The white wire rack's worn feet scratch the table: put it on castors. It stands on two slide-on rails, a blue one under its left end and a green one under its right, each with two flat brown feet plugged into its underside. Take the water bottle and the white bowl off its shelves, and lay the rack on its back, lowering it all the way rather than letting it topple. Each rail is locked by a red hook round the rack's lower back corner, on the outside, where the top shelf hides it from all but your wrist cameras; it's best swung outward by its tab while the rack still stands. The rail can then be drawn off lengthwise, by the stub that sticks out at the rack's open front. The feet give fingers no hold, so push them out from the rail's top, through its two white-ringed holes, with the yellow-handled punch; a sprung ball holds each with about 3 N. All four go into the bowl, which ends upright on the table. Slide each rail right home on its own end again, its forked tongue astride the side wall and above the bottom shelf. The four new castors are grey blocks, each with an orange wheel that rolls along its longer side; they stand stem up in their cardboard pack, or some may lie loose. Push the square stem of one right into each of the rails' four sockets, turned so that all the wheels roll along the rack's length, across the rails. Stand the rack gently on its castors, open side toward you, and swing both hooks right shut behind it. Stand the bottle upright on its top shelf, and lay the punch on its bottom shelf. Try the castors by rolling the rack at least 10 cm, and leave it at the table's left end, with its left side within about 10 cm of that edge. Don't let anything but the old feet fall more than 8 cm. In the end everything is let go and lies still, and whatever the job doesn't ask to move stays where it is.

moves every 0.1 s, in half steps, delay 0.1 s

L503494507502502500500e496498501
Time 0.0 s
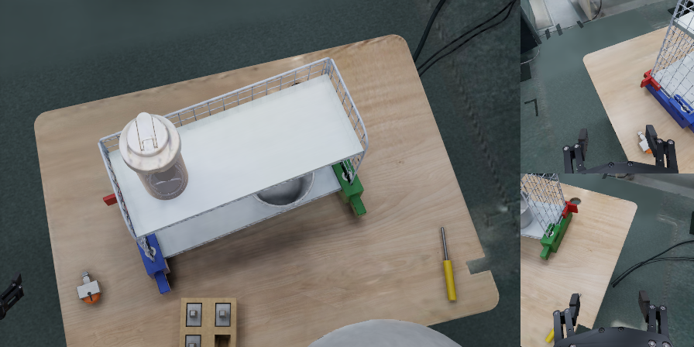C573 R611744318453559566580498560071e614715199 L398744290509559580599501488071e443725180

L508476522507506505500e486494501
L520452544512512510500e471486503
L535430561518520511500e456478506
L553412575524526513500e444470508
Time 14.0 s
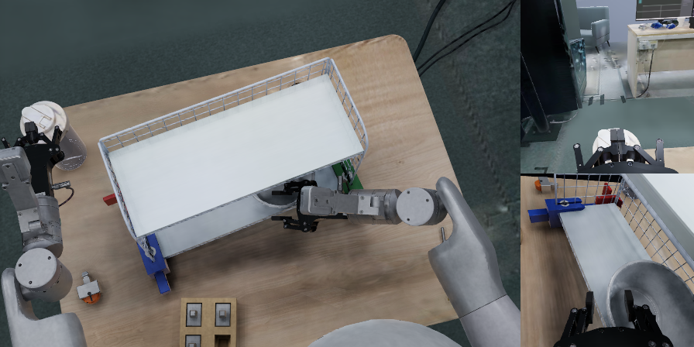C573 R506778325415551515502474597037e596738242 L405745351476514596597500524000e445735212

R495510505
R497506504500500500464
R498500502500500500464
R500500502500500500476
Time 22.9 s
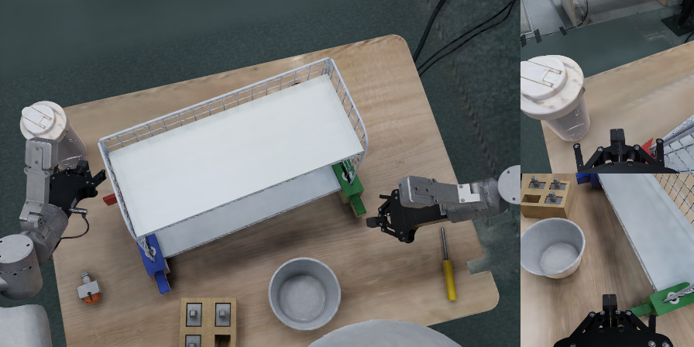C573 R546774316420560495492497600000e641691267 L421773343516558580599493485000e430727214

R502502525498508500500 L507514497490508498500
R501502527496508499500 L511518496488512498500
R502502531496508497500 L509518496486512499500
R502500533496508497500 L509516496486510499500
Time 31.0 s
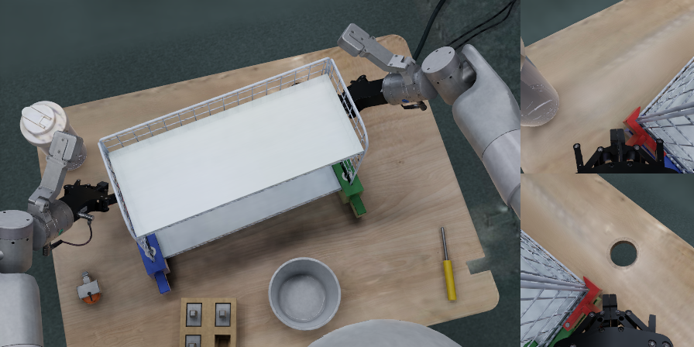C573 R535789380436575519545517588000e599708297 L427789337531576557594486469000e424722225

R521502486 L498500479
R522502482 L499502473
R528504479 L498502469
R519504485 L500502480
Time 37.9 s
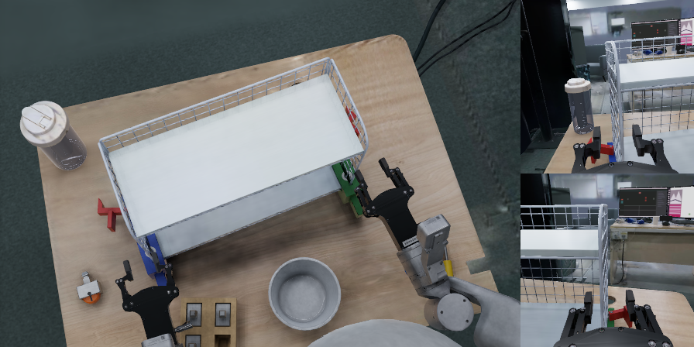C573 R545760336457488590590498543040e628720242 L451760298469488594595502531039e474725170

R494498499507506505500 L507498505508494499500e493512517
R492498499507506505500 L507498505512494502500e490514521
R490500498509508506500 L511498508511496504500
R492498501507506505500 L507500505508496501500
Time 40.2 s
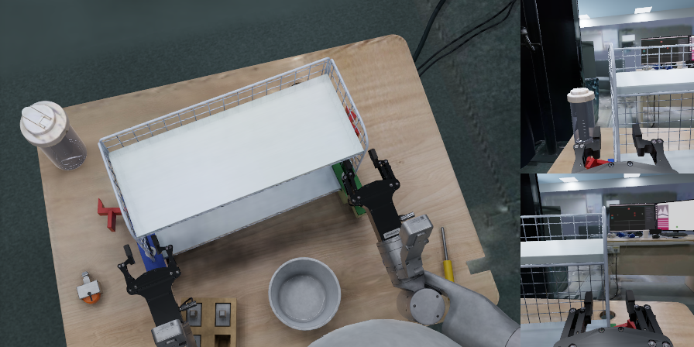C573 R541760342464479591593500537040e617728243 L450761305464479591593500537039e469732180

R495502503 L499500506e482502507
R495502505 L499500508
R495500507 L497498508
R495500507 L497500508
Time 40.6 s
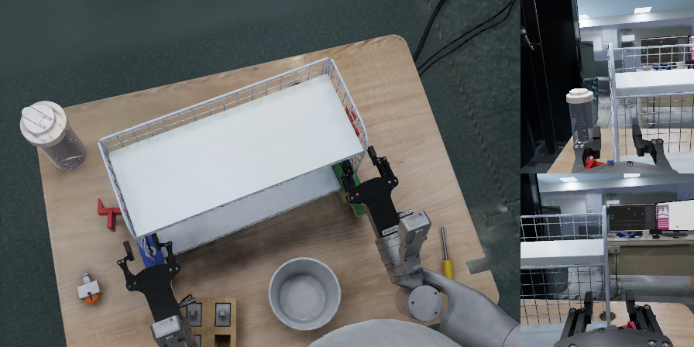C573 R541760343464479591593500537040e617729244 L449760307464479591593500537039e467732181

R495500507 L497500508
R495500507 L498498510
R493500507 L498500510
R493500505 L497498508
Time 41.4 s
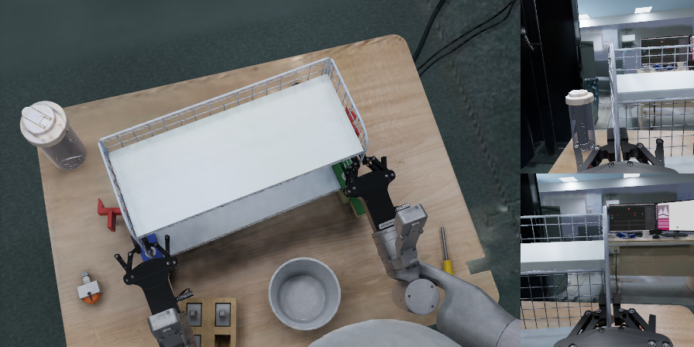C573 R540760345464479591593500537006e616729245 L448760309464479591593500537005e466733183

hold
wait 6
R497480508492500497497 L498478510492500497496
R495458517483502495497 L496454522485500495496
R495458517483500495497 L494454523485502495496
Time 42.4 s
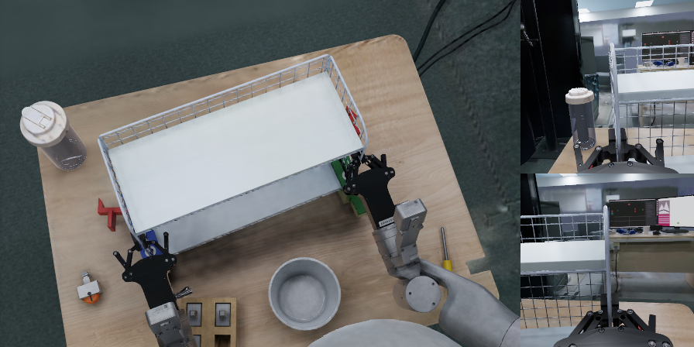C573 R539758347464484592593500536004e618728245 L448759311463485592593501537004e466732181

R493466517486500497497 L494460521489502496496
R492468519488500498497 L494464523489502496496
R490468521488500498497 L493464525489502496496
R493474515 L495468517
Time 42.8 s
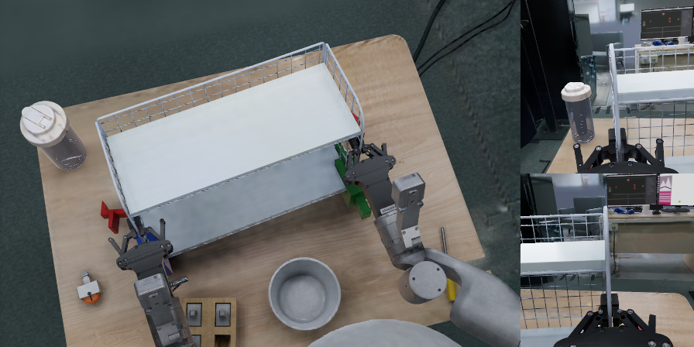C573 R539755350464499593593501536004e623724247 L447755315464499593593502536004e464731179

R493474517494500499497 L494470519494502497496
R490472521488502498497 L493468527489502496496
R492472523486502497497 L493464529489502496496
R492472523486500497497 L493464527491502496496
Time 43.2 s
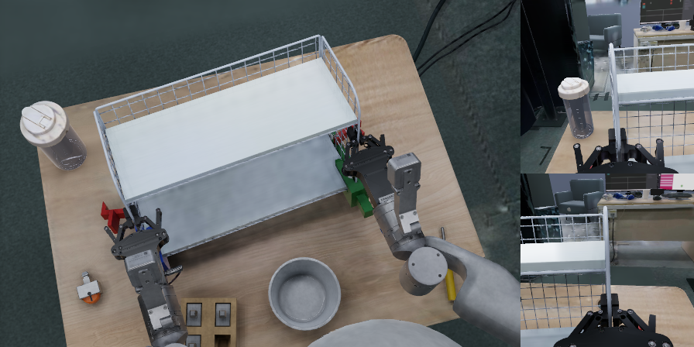C573 R538754352465508593594501535004e624723248 L446753318465509593594502535004e462731179

R492474523486500497497 L495466530489502496496
R491476525487502496497 L492468531487502496496
R491476525485502495497 L492468533487502496496
R492478523486502497497 L493468529491502496496
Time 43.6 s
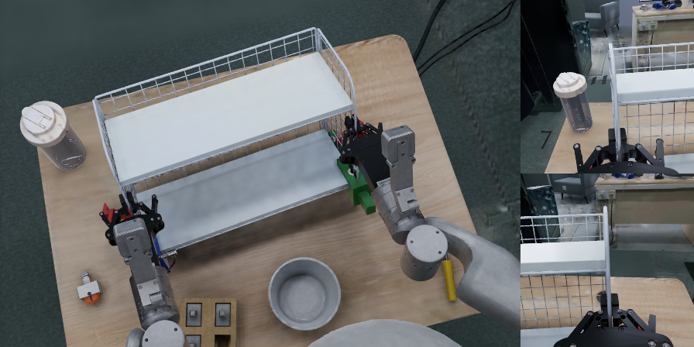C573 R537752357467523591594501534004e625721253 L444751323467524591594503534004e461733184

R492480523486502497497 L494468531491500496496
R491480525486502497497 L492470533489500496496
R491480525484502497497 L492470535489502494496
R490482521488502498497 L491472529491502494496
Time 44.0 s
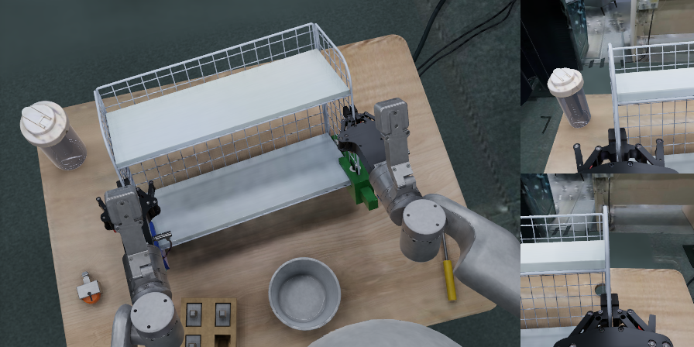C573 R536751360469536588594501533004e623722257 L443750328469537587595503532004e461736192

R490484523488502498497 L490474531491500496496
R489484526484502497497 L492476533489500496496
R489486528482502497497 L491476537487500494496
R489484524488502500497 L490476531491500496496
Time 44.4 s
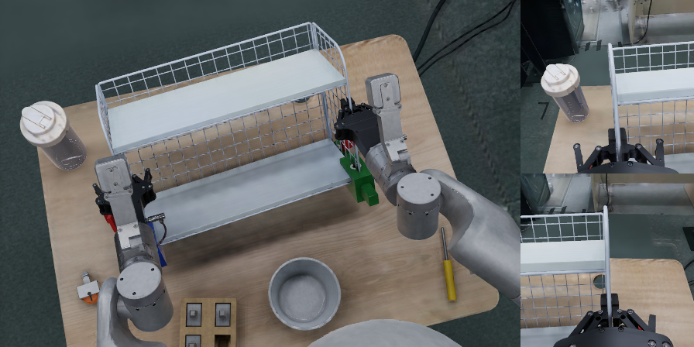C573 R535751364472549583595501531004e619723262 L442750333472550582595504531004e461738203

R489486524488502498497 L492478531492500497496
R489488526486502497497 L492486533489500494496
R489490528484502497497 L489486537487500494496e483496570
R489488524488502498497 L492484533491500496496e477494561
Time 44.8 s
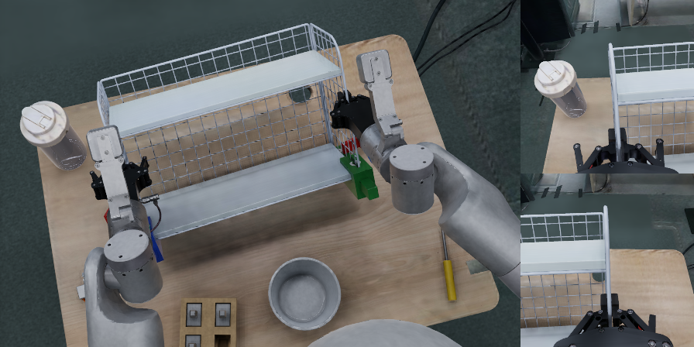C573 R534753367475560576595502530004e613724268 L441751338474561575595503530004e461739215

R489490524488502498497 L490486531490502498496
R489492526486502497497 L490490531489502496496
R489492528484502497497 L492492535487500494496
R489492526486502497497 L490490533489500496496
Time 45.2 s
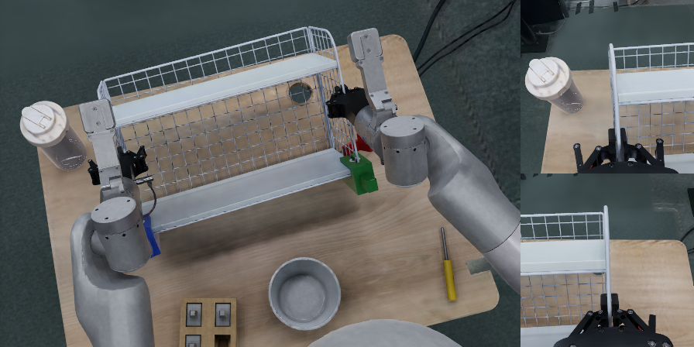C573 R534755371478570568596501529004e607725274 L440753342478570568596502529004e455737226

R487492526488502498497 L488490532488502500496
R487496526488502498497e478478545 L490494533488502498496e444464551
R487496526486502497497e481472549 L490496533488502498496
R491494529487502496497 L492498531489502496496
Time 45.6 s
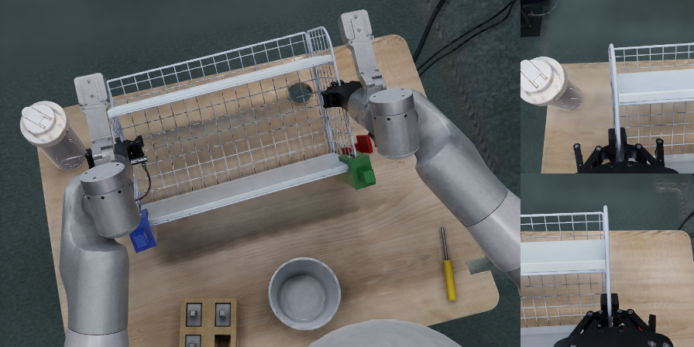C573 R532757374481579559596502528004e601723281 L438755347481579559596502528004e444731235

R490490523494502499497 L494494523492500497496
R488494520494500499497e490474533 L492494523492500499496e472470531
R490500521488502498497e490464543 L493502525490502498496e473466538
R491498525489502496497 L493504527489502496496
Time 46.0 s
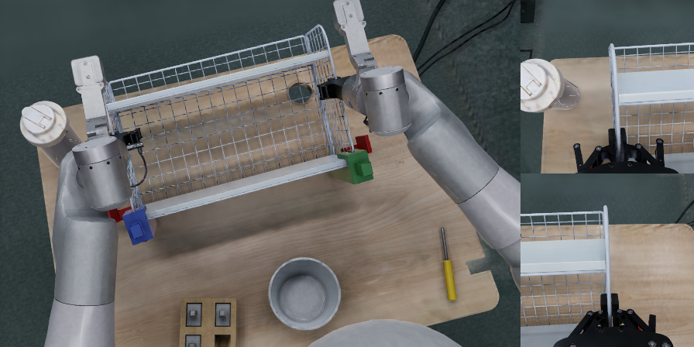C573 R532759376484583553596502527004e598720287 L437757350483584552596502527004e439726242

R489498526489500496497 L493504527487502496496
R490498521490500498497 L494500523490500498496
R490498521490502498497e487458538 L493500525490500498496
R488502520489502496497e486448544 L493504527489500496496e482454541
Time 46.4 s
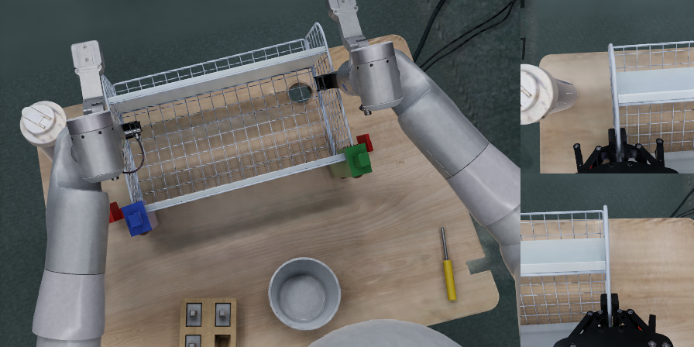C573 R531763380487589543597501526004e593714294 L436761354487589543597502526004e436719251

R491498527489500496497 L495504530489502496496e482448543
R489498526489500496497 L491502529489502496496
R488496520490502498497 L492500523490500498496
R488500520e485462526 L492502521
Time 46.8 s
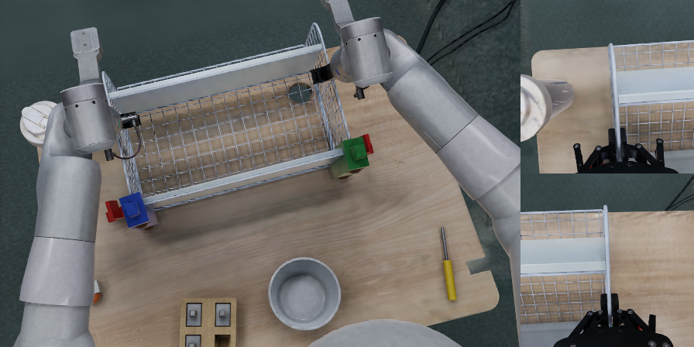C573 R530766383491594534597500525004e589707300 L435765358491594533597501525004e434711259

R490506521e496464522 L494508523502502500496e485466516
R494510519 L496514524e481464515
R493514517500502498497 L495516517
R491516515 L495520515
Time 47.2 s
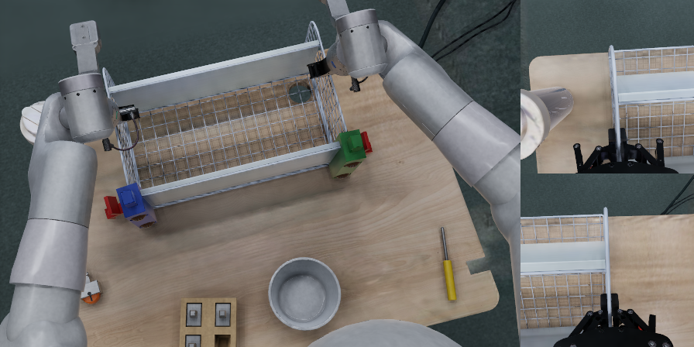C573 R529768386491594533597500525004e587702304 L434767363491594534597500525004e433705263

R490520512 L495524515
R493512507e494484509 L499516508e496478511
R496504501500500500531e501486508 L500508502498502500530e491482504
R496496501502500500531 L498500500500502500530
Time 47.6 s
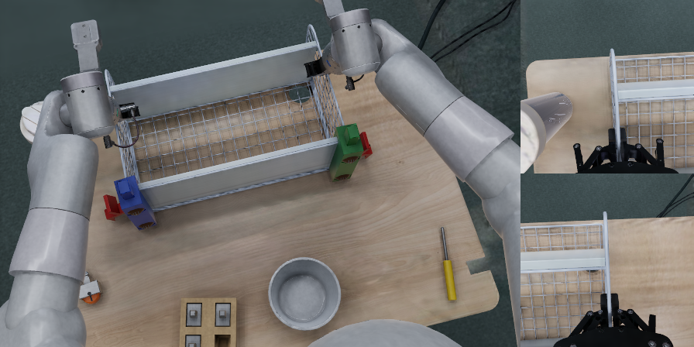C573 R529771388492594533597500524004e584700305 L433771365491594534597500525004e433702265

R496496501502500500524 L498498502500500500524
R498500500500500500507 L498500500500500500507
hold
hold
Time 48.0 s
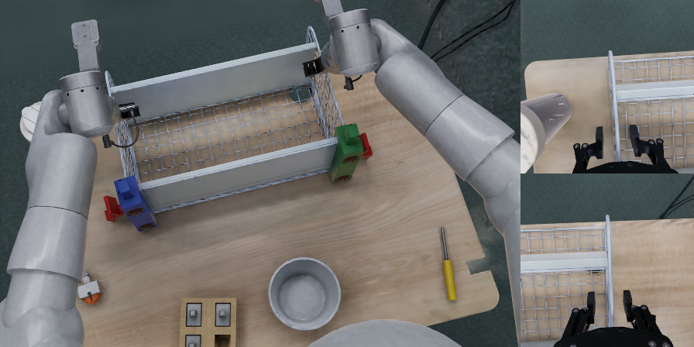C573 R528771388492594534597500524034e584700305 L434771365492594534597500524033e432701265

hold
hold
R502466488 L500466488
R504432476 L503432474
R507414475 L507416473502500500509
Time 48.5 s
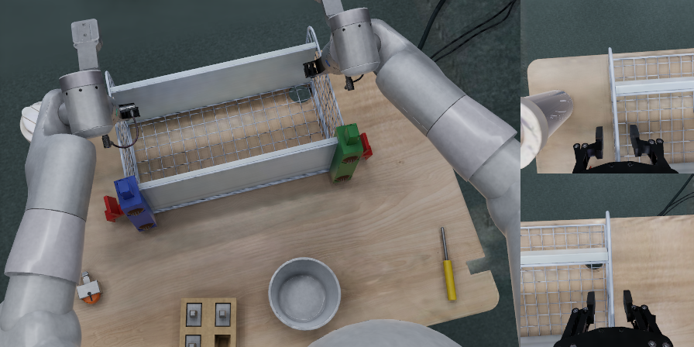C573 R528769387492594533597500524035e585700305 L434769364492594533597501524033e432701264

R509418473e548466507 L507418473502500500509e461478481
R507450485e533468508 L504452487502500498507e469474490
R513476506 L490482498
R504496503
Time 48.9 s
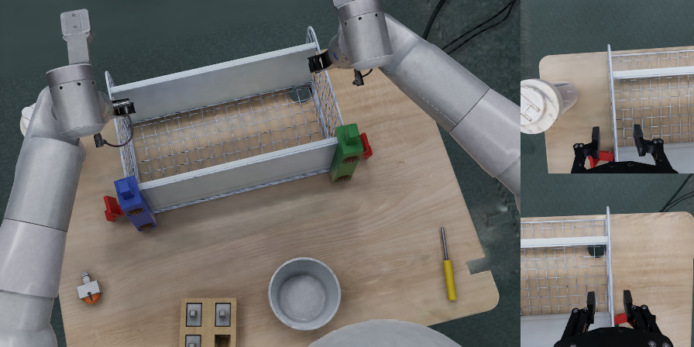C573 R529754382492594533597500524035e593696306 L435754359492594534597500524041e425699260

hold
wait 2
R506504501e502500498
R522516502503504494500e509506496
R546536502508510489500e520512489
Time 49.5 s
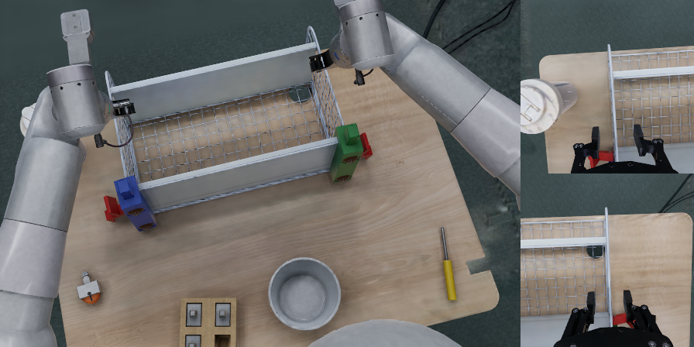C573 R530754383493594534597499523035e594696305 L435754359492594534597500524042e425699260

R567554498511514484500e532520483
R585568491514516480500e541524477
R599578484516516477500e548526470
R611584472519516475500e556528463
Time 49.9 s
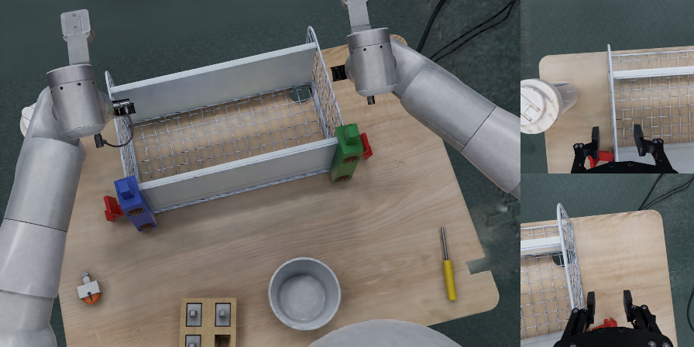C573 R544764383507590544598486512035e600699302 L435754359492594534597500524042e425699260

R615584460523514476500e563526455
R614580444525510476500e568522449
R611576429524504478500e571518444
R601570413525500484500e572512440
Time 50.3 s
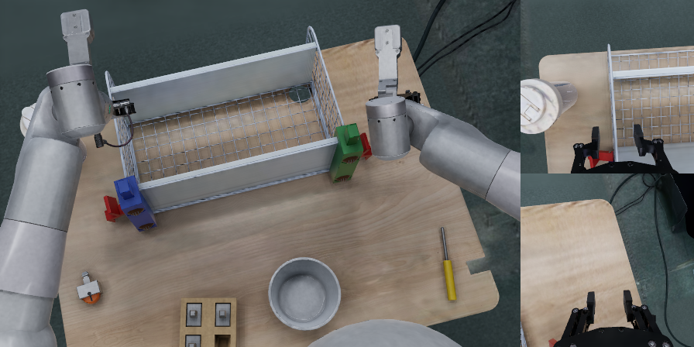C573 R566779376526577559595469499035e612704293 L435754359492594534597500524042e425699260

R588564396525496488500e573504436
R575556380520492493500e568496437
R561546365516488501500e566486437
R551534357513488506500e564478439
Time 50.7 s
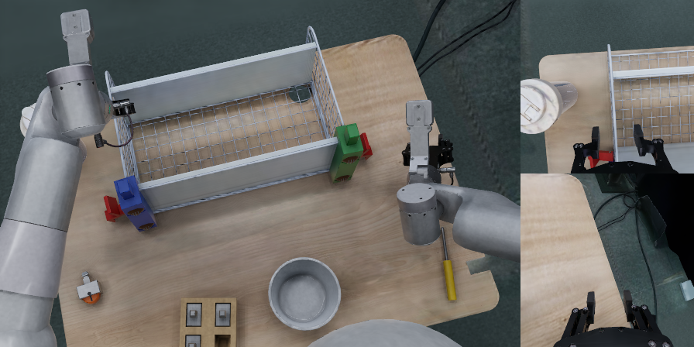C573 R581789357527562574593465496035e625704281 L435754359492594534597500524042e425699260

R540524349508488512500e558472441
R530512347505488515500e553466447
R526502348501490518500e546462451
R518492355496492522500e541460457
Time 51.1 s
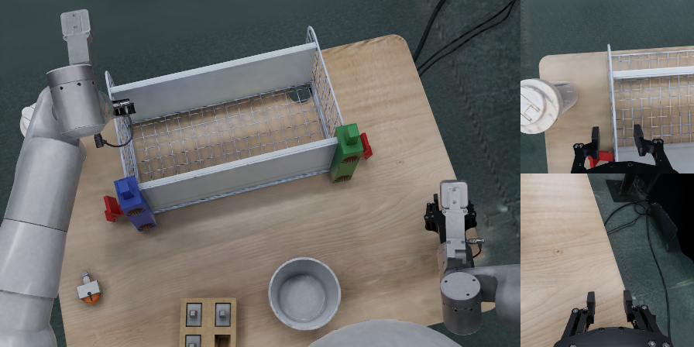C573 R587791328513557581597475501035e636698270 L435754359492594534597500524042e425699260

R514482368496496524500e535458462
R511478384494498521500e528462469
R508476400492500519500e523464476
R506476422493500515500e517470483
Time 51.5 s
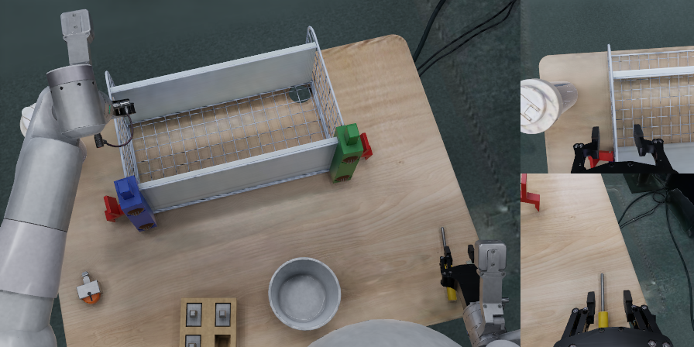C573 R588786304500559581600493505035e642691263 L435754359492594534597500524042e425699260

R507482442494500511500e510478488
R506490467497502506500e505486493
R503496486e503496496
R499500496
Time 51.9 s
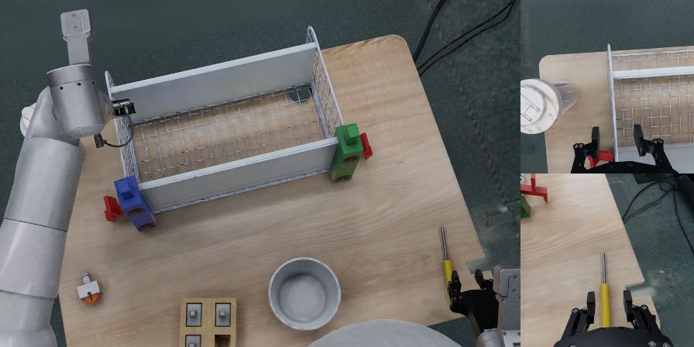C573 R589783294497561579600499504035e645687261 L435754359492594534597500524042e425699260

hold
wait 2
R497510504
R497522506
R497530506
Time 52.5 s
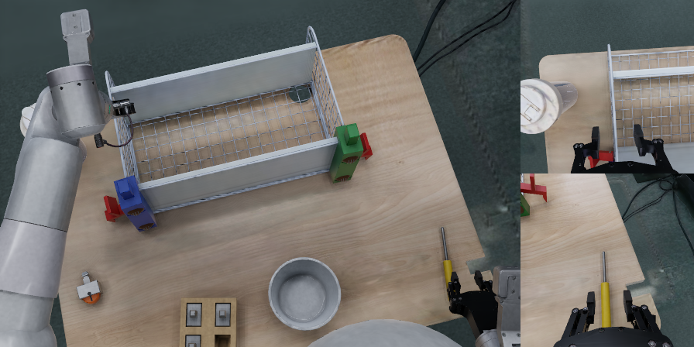C573 R589785294497562579600499504035e644688261 L435754359492594534597500524042e425699260

R497530508
R497530508
R497528508
R495528507500498502500e496518489
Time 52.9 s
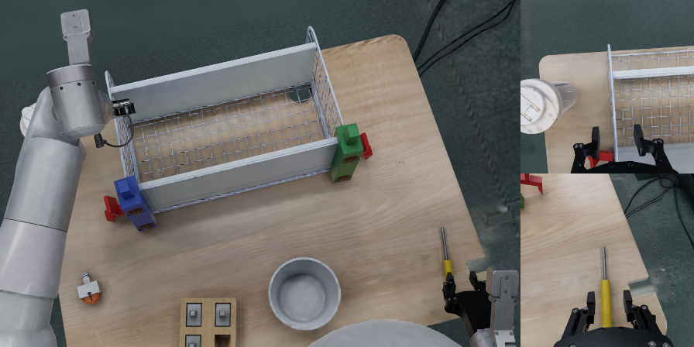C573 R589791295497562579600499504035e643693261 L435754359492594534597500524042e425699260

R496528509e496518487
R504532501
R500532502
R497530506
